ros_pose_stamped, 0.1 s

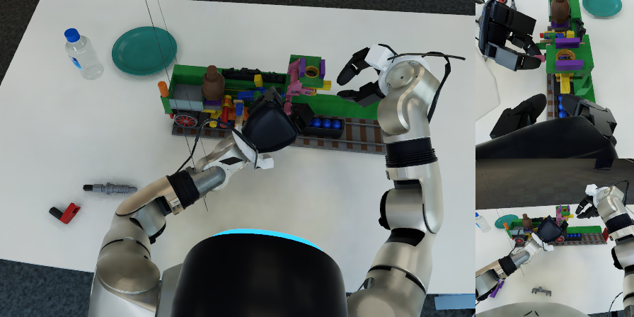R 417 -129 187, -3 65 -76, 100 1 -3, 21, tips -15 65 131, -15 93 129, -51 38 63. L 382 -33 151, 86 -23 -45, 6 -84 53, 16, tips 3 68 125, 4 91 130, 43 37 57. Camera -4 10 699, 44 6 -90, 14 -99 0
right_pose: {position: {x: 0.4170, y: -0.1291, z: 0.1868}, orientation: {x: -0.662, y: -0.665, z: -0.233, w: 0.255}}
right_gripper: {position: 0.0205}
right_thumb: {thumb_x: -0.0149, thumb_y: 0.0653, thumb_z: 0.1315}
right_index: {index_x: -0.0147, index_y: 0.0935, index_z: 0.1287}
right_middle: {middle_x: -0.0507, middle_y: 0.0383, middle_z: 0.0629}
left_pose: {position: {x: 0.3821, y: -0.0334, z: 0.1510}, orientation: {x: 0.835, y: 0.163, z: 0.473, w: 0.228}}
left_gripper: {position: 0.0157}
left_thumb: {thumb_x: 0.0030, thumb_y: 0.0677, thumb_z: 0.1249}
left_index: {index_x: 0.0040, index_y: 0.0906, index_z: 0.1303}
left_middle: {middle_x: 0.0427, middle_y: 0.0370, middle_z: 0.0573}

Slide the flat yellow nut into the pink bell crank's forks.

right_pose: {position: {x: 0.3968, y: -0.1375, z: 0.1805}, orientation: {x: -0.675, y: -0.665, z: -0.182, w: 0.262}}
right_gripper: {position: 0.0274}
right_thumb: {thumb_x: -0.0148, thumb_y: 0.0659, thumb_z: 0.1313}
right_index: {index_x: -0.0145, index_y: 0.0928, index_z: 0.1285}
left_pose: {position: {x: 0.3745, y: -0.0320, z: 0.1564}, orientation: {x: 0.836, y: 0.160, z: 0.472, w: 0.229}}
left_gripper: {position: 0.0273}
left_thumb: {thumb_x: 0.0033, thumb_y: 0.0666, thumb_z: 0.1252}
left_index: {index_x: 0.0043, index_y: 0.0915, index_z: 0.1307}
left_middle: {middle_x: 0.0427, middle_y: 0.0370, middle_z: 0.0572}
